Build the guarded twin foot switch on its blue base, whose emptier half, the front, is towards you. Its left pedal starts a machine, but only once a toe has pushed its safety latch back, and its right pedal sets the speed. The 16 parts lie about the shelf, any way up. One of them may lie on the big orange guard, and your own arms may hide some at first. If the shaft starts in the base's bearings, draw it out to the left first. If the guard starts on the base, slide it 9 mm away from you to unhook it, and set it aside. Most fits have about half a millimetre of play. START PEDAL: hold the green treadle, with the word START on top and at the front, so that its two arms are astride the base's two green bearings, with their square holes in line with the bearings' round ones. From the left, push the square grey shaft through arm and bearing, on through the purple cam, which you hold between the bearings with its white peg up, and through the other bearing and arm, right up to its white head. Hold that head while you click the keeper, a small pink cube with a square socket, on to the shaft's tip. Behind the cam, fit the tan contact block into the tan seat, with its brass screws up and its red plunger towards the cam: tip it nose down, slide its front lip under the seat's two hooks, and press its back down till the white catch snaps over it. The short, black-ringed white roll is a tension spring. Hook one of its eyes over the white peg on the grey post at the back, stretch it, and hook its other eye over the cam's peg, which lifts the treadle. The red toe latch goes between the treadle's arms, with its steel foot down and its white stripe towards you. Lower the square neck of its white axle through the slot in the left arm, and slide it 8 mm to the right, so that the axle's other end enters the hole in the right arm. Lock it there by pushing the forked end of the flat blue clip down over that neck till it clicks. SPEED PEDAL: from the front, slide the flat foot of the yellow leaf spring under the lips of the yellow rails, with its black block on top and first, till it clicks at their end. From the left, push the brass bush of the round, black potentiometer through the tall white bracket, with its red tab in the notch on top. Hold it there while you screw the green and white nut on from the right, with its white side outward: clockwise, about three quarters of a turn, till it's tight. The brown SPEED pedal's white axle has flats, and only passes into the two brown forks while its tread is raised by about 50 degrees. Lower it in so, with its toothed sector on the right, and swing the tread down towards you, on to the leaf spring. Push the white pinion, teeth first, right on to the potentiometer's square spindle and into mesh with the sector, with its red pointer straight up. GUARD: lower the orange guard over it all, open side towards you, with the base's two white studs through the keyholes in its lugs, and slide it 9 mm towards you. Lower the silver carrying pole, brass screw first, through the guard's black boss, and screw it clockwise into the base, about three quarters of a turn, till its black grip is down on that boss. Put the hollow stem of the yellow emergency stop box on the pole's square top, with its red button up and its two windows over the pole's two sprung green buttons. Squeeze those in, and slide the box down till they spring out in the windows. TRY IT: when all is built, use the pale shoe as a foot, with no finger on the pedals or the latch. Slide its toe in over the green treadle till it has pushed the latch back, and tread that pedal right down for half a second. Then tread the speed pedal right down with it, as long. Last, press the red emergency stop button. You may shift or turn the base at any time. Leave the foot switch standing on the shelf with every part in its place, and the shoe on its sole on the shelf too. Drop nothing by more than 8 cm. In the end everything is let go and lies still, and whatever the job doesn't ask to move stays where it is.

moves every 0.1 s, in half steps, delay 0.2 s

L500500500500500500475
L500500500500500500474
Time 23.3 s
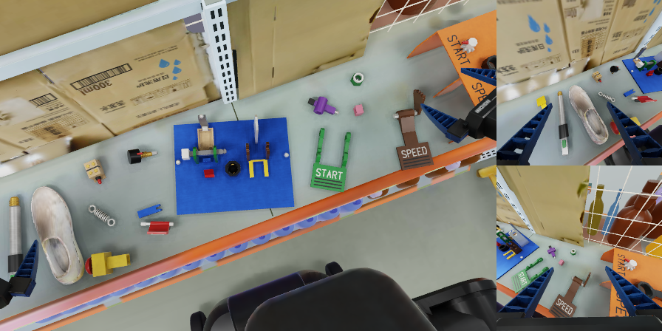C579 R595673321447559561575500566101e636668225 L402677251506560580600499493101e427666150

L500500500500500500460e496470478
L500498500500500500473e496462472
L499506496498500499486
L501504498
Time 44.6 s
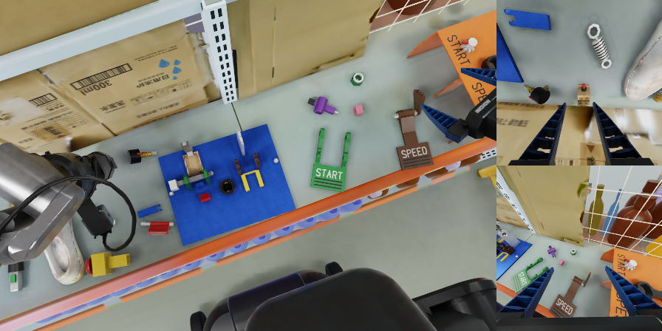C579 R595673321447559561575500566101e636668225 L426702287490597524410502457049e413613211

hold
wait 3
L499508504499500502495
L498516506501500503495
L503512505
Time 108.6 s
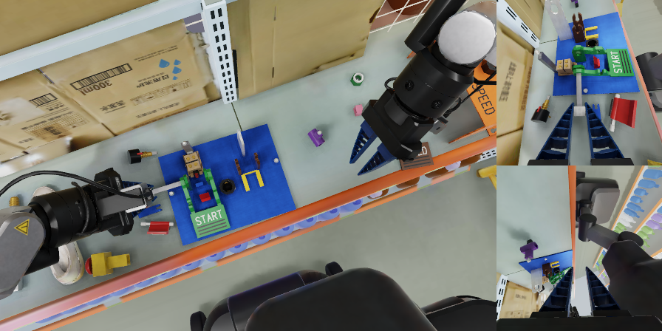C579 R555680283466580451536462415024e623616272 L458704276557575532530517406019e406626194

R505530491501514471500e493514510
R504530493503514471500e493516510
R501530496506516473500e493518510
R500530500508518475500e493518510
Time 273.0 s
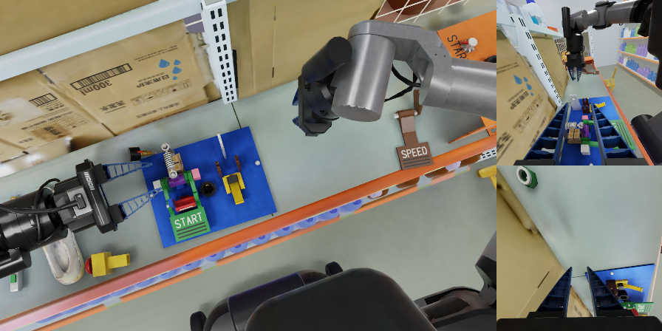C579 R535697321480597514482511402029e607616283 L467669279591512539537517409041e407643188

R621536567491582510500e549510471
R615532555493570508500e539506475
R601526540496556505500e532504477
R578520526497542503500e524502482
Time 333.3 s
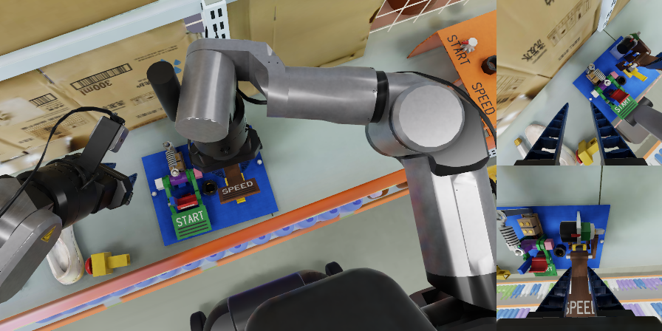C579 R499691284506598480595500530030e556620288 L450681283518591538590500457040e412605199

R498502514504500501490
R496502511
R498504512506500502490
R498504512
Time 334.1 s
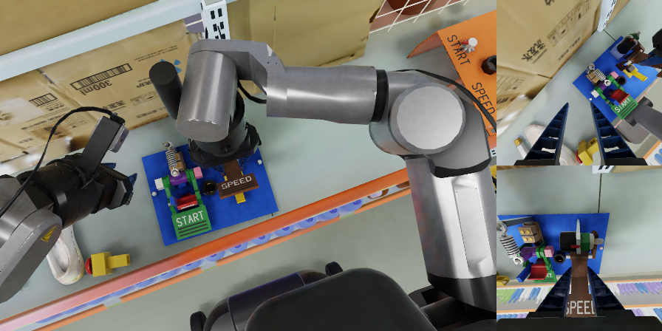C579 R498693287505599484596500530030e556618287 L450681283518591538590500457040e412605199

hold
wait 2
R500500500
R501500496
R501504496504498501490
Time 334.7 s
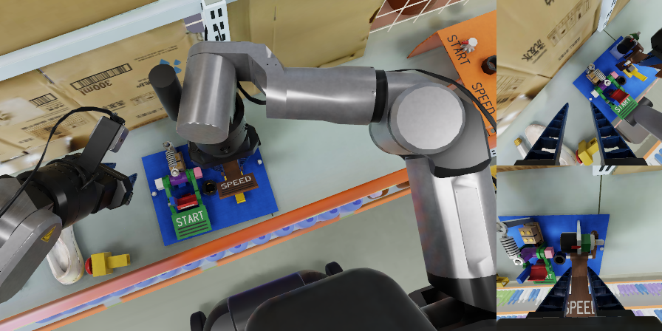C579 R498694287505599485595500530030e556618287 L450681283518591538590500457040e412605199

R501508498
R501508498502500501490
R501506498
R501508498501500503490
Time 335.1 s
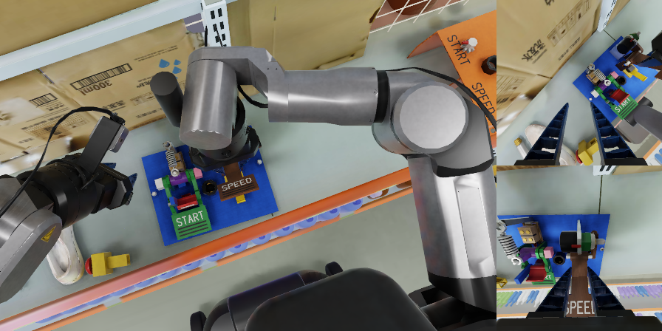C579 R498694286504599487595500530030e557618288 L450681283518591538590500457040e412605199

R501510498
R500512500502500501490
R500510500
R500506500
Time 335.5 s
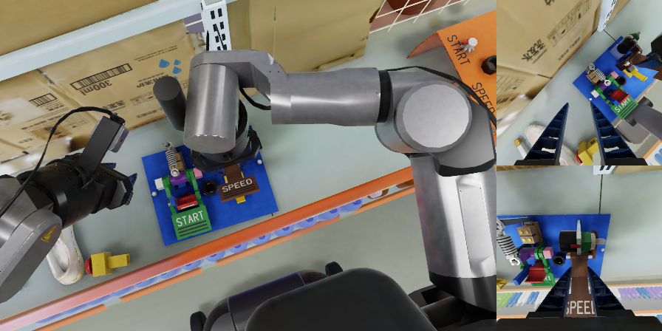C579 R498696286503599488595500530030e558618288 L450681283518591538590500457040e412605199

hold
hold
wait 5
R500504500
R500510500
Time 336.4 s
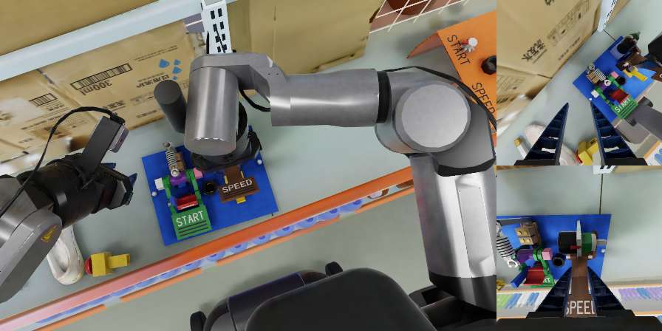C579 R498696286504599488595500530030e558619288 L450681283518591538590500457040e412605199

R500512500
R500512500501498498490
R501510498516498503490
R501508496531500510490
R501504498521498507490
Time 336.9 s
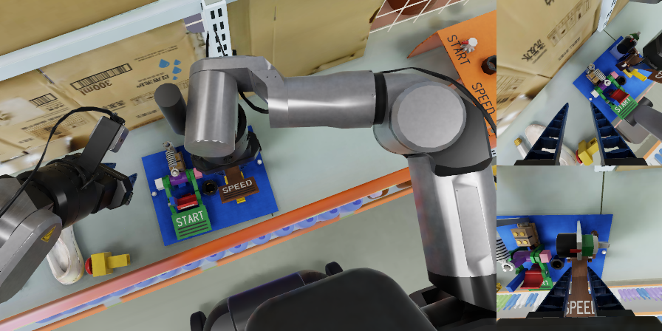C579 R498699286504599490595499530030e558619288 L450681283518591538590500457040e412605199

R503504499521496507490
R501506498527498508490
R501504498521498507490
R501504498521498507490
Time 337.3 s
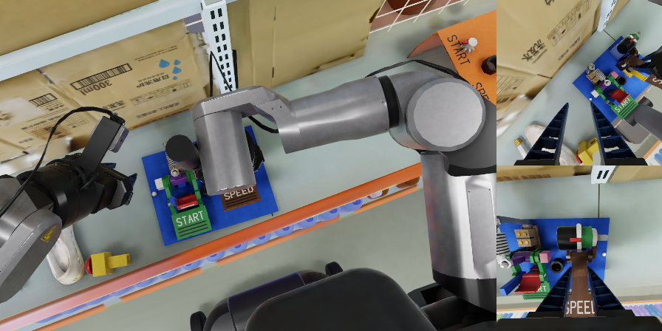C579 R498700285498600508595499530030e561615288 L450681283518591538590500457040e412605199

R501506498527498508490
R503504499525498508490
R501504498523498507490
R501506498527498506490
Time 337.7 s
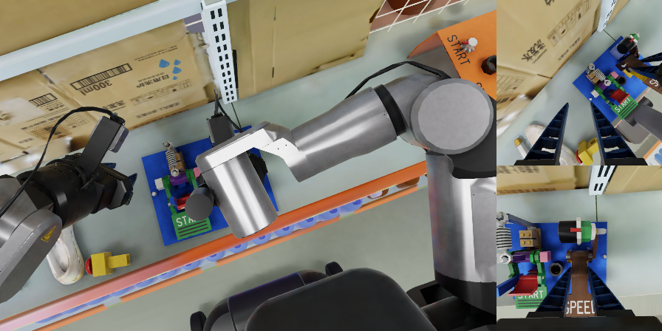C579 R498701285492596527595500530030e561612287 L450681283518591538590500457040e412605199

R503504499520498504490
R502504501520498504490
R500506500525500508490
R502504501518498503490e482514498
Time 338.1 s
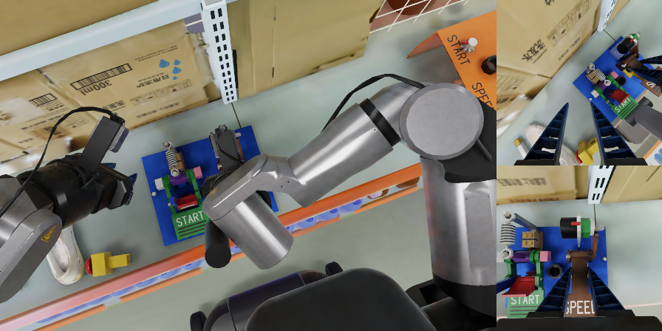C579 R498702285488590541596500529030e557612286 L450681283518591538590500457040e412605199

R502504501518496503490e478518497
R501506498525500508490
R501504498520498504490
R503500499506498500490
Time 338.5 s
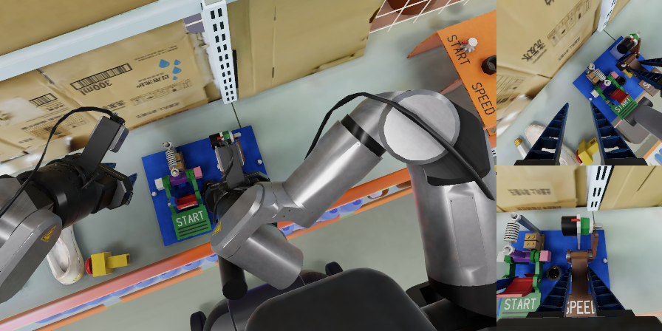C579 R498703285483582555596500529030e553613285 L450681283518591538590500457040e412605199

hold
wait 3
R500500500501500498514
R500500500501500498509
R500500500500500500507
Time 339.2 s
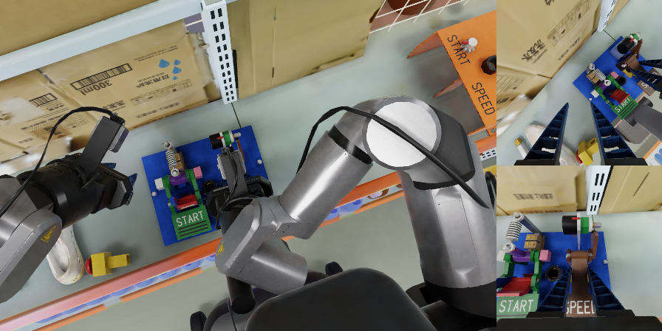C579 R499703285483580557595499530031e550614284 L450681283518591538590500457040e412605199

hold
hold
hold
R502488494
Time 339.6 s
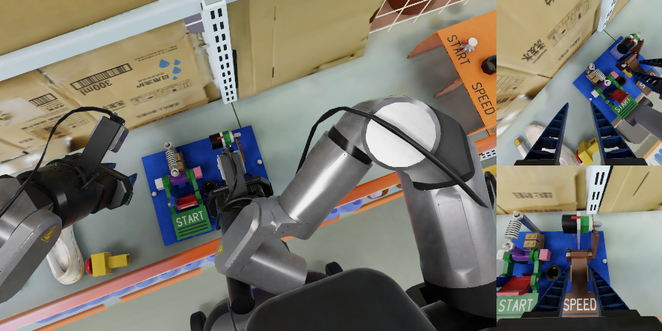C579 R499704284483580557595499530039e550614284 L450681283518591538590500457040e412605199

R504480489
R503474484
R501480490
R499490496
hold
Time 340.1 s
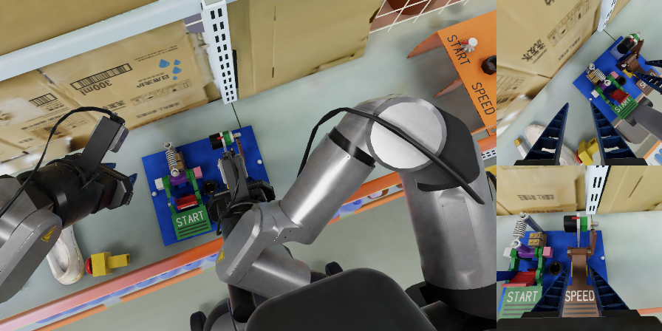C579 R499700282483580557595499530038e550612284 L450681283518591538590500457040e412605199

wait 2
R503498503499504502500e508500502
R510492507492516512500e527506513
R523486514483534522500e559512525
R535480522475550532500e589518532
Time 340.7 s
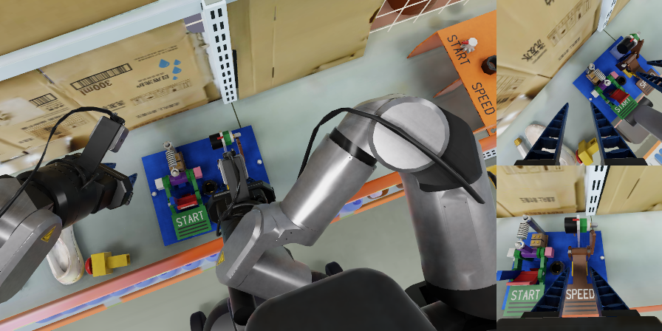C579 R500698282482581556597503526038e554612285 L450681283518591538590500457040e412605199

R549476532473560538500e610524530
R564472543473568540500e629526524
R578470552475574540500e637526510
R590470555481576540500e640522496
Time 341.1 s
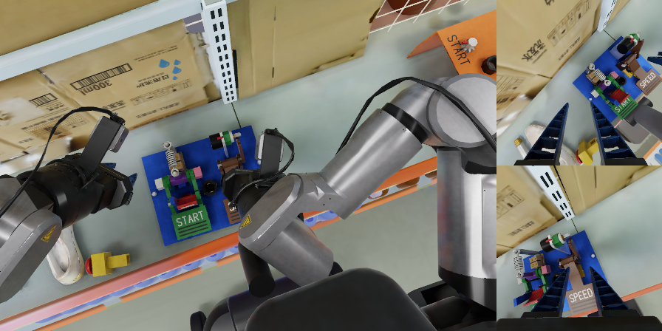C579 R507694287482585550596527489038e570615289 L450681283518591538590500457040e412605199

R598472554487574536500e632518481
R598476548489566528500e616510469
R591480539493556523500e597504465
R573486529497544516500e573502468
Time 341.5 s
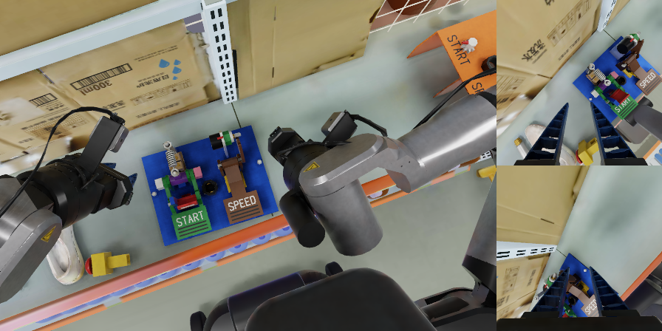C579 R528687299485586548561546436038e598619287 L450681283518591538590500457040e412605199

R546494514500526508500e542502480
R520500504499510502500e518502491
R506502500
hold
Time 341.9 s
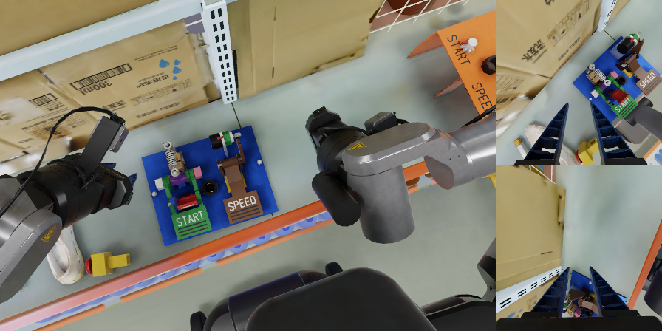C579 R537684303489586550543550425038e609619283 L450681283518591538590500457040e412605199

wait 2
R502500507499504502500e505502497
R505492525500518508500e507504498
R510484549499536516500e509508497
R519476573499552523500e511512497
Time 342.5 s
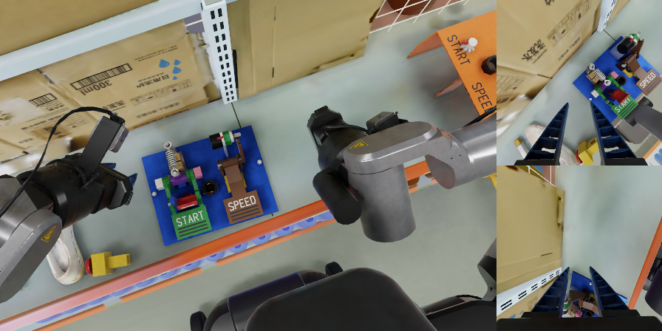C579 R538684305489586551537551422038e610619283 L450681283518591538590500457040e412605199

R533472590497568529500e514516496
R550468602498580533500e514518494
R570468606497590537500e517520493
R592472607496598541500e520522490
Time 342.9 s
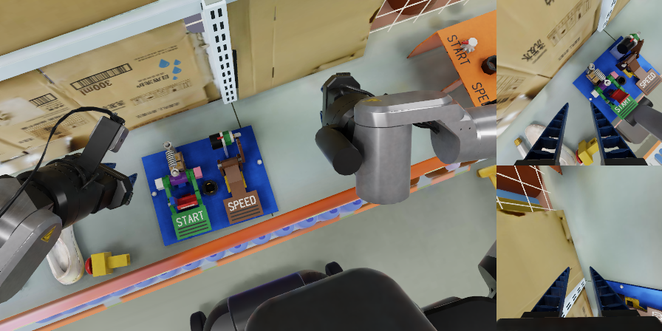C579 R543679320495585553496553415038e612622282 L450681283518591538590500457040e412605199

R614478599493604542500e523522488
R632486586494608540500e521522488
R642494570494610540500e521520488
R648504549492608537500e521518486
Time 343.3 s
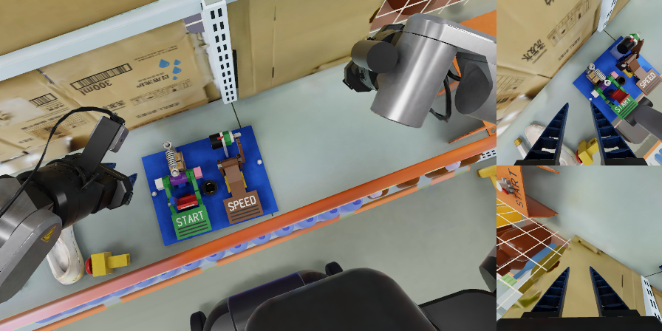C579 R566672342509587548420535451038e616626279 L450681283518591538590500457040e412605199

R650512530491604535500e521516486
R643518513492598531500e519516485
R631520497492590527500e519514485
R611522487491576522500e517510486
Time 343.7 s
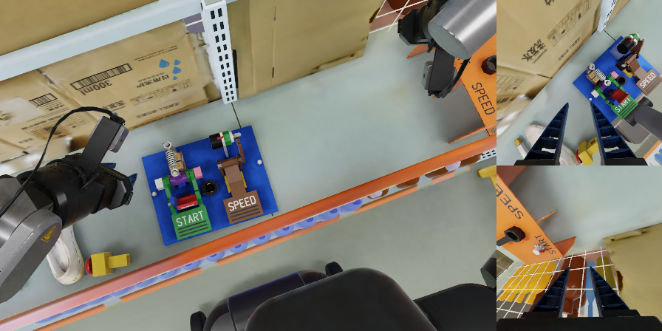C579 R591673349516592535402513512038e620629277 L450681283518591538590500457040e412605199

R589520484492562518500e514508490
R566516483494546513500e511506491
R539510489498528508500e506504494
R516504495499510502500e503502497
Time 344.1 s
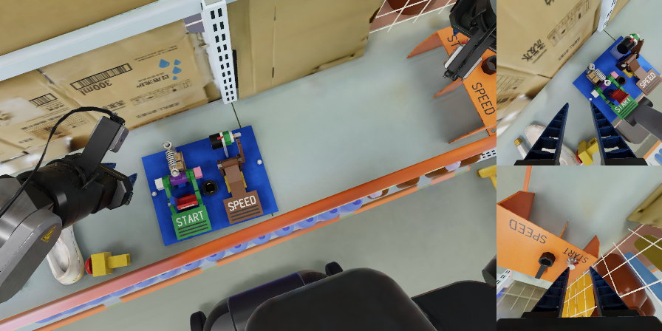C579 R613677347516597520422500562038e623631275 L450681283518591538590500457040e412605199

R507502498
hold
hold
hold
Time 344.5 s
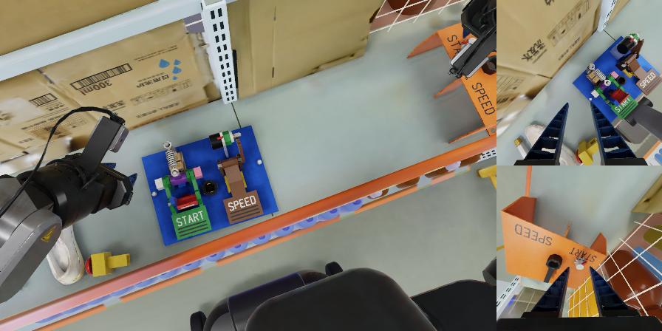C579 R615678346516597519425499566038e623631274 L450681283518591538590500457040e412605199

R501506503500498500500
R500510506499496502500
R499508504
R499510502
R499512502e506488495
R499514502e506486495
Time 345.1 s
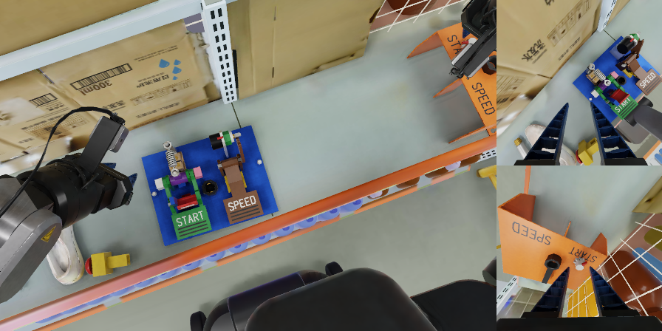C579 R616679347515597519423499564038e624631274 L450681283518591538590500457040e412605199

R506508502
R501508503
R501508503
R502508501
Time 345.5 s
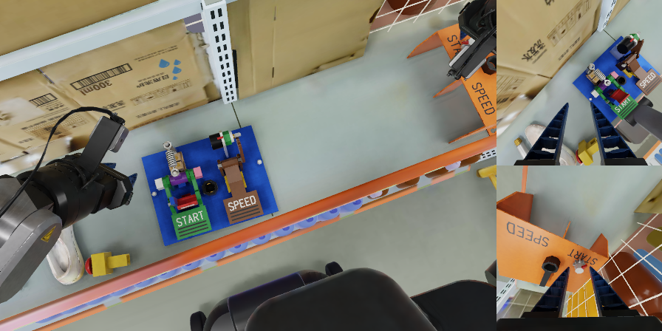C579 R616681347515597519423499564038e624630273 L450681283518591538590500457040e412605199

R500506500500500500462
R498504499500500500462
R498502499500500500476
R500502500500500500484
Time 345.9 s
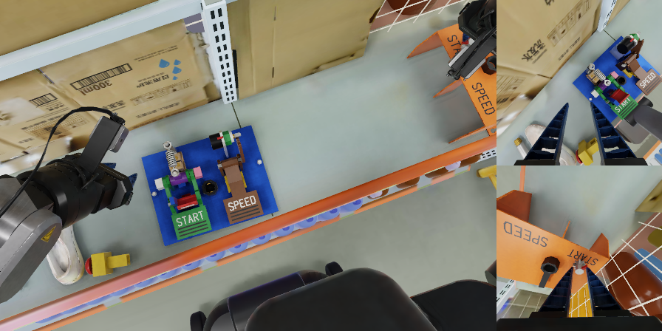C579 R616682348515597519423499564021e624631273 L450681283518591538590500457040e412605199

R500502500498500499484
R501502498498500499484
R498490499e500486500
R498476499
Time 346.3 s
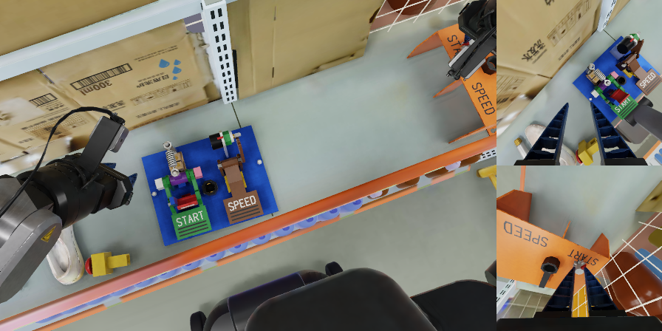C579 R616682348515597519423499564017e624630273 L450681283518591538590500457040e412605199

R499476502
R497490501
hold
hold
